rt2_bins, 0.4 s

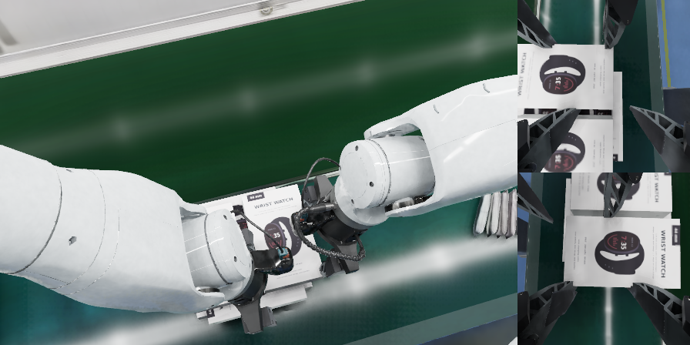R 266 -119 75, 0 26 -97, 100 -3 0, 79. L 224 -10 77, -1 -29 -96, -100 2 1, 79. Camera 96 28 787, 40 -11 -91, -27 -96 0

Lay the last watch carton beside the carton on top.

0 128 128 122 128 129 129 0 127 129 121 128 128 128 0
